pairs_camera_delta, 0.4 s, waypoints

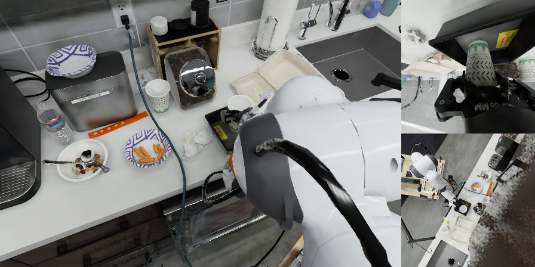R 133 -82 883, -9 -34 94, -99 8 -7, 80. Camera 758, 0 -59 -81

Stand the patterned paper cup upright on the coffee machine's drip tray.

position x=+3 y=-28 z=-82 rotation rx=-1.3 ry=+0.4 rz=-0.6 grip=+1
